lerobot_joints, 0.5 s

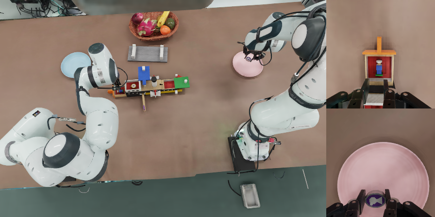R joints -7 11 -4 -142 1 155 29, 472 -614 73, 1 0 -100, -65 -76 0, 35. L joints 49 -66 -93 -140 -78 110 -84, 331 212 98, -1 -6 -100, 100 4 -2, 24. Camera -203 -15 1121, 34 -2 -94, -8 -100 -1
{"right_j1.pos": -7.3, "right_j2.pos": 10.7, "right_j3.pos": -3.6, "right_j4.pos": -142.4, "right_j5.pos": 1.3, "right_j6.pos": 154.5, "right_j7.pos": 29.2, "right_grip.pos": 40, "left_j1.pos": 49.0, "left_j2.pos": -66.1, "left_j3.pos": -92.8, "left_j4.pos": -140.2, "left_j5.pos": -78.1, "left_j6.pos": 110.1, "left_j7.pos": -83.8, "left_grip.pos": 29}

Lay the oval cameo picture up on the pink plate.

{"right_j1.pos": -7.1, "right_j2.pos": 11.1, "right_j3.pos": -3.8, "right_j4.pos": -141.8, "right_j5.pos": 1.6, "right_j6.pos": 153.5, "right_j7.pos": 29.1, "right_grip.pos": 0, "left_j1.pos": 50.6, "left_j2.pos": -66.2, "left_j3.pos": -96.0, "left_j4.pos": -141.2, "left_j5.pos": -81.7, "left_j6.pos": 112.4, "left_j7.pos": -79.8, "left_grip.pos": 28}
